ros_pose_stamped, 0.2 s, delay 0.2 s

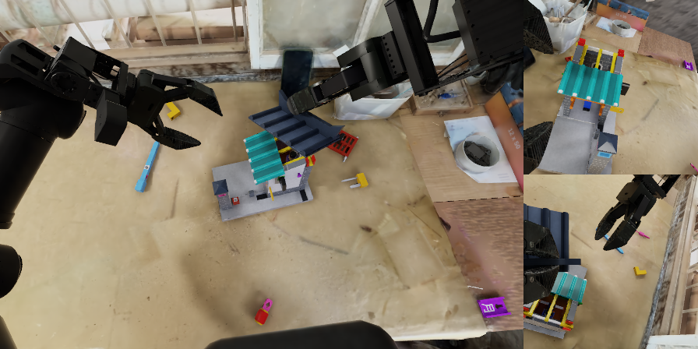R 441 -56 342, 23 57 -79, 53 -75 -39, 8. L 490 90 215, -8 -74 -66, -34 64 -68, 79. Camera 164 16 718, 40 -3 -91, -7 -100 0
right_pose: {position: {x: 0.4410, y: -0.0559, z: 0.3424}, orientation: {x: -0.916, y: -0.232, z: -0.192, w: 0.263}}
right_gripper: {position: 0.0081}
left_pose: {position: {x: 0.4896, y: 0.0902, z: 0.2146}, orientation: {x: 0.145, y: -0.901, z: 0.396, w: 0.106}}
left_gripper: {position: 0.0789}

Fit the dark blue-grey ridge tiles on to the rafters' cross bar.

right_pose: {position: {x: 0.4829, y: -0.0972, z: 0.2658}, orientation: {x: -0.908, y: -0.036, z: -0.294, w: 0.296}}
right_gripper: {position: 0.0000}
left_pose: {position: {x: 0.4895, y: 0.0901, z: 0.2144}, orientation: {x: 0.145, y: -0.901, z: 0.396, w: 0.106}}
left_gripper: {position: 0.0787}
